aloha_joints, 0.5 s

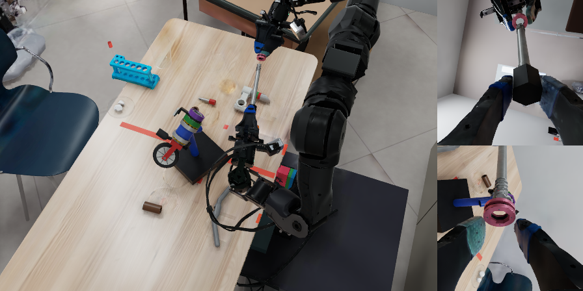R joints 26 86 -46 91 -23 -2 73, 225 -168 306, 7 93 -36, 28 33 90, 25. L joints 9 -25 22 90 54 27 -63, 193 -9 261, 20 -94 28, 4 -28 -96, 21. Camera -20 739 1240, 21 -52 -83, -93 -38 0
[0.159, -0.445, 0.389, 1.579, 0.942, 0.469, -1.099, 0.22, 0.456, 1.498, -0.811, 1.590, -0.405, -0.040, 1.271, 0.27]

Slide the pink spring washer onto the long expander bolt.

[0.159, -0.445, 0.389, 1.579, 0.942, 0.469, -1.099, 0.00, 0.453, 1.494, -0.820, 1.650, -0.415, -0.026, 1.198, 0.00]
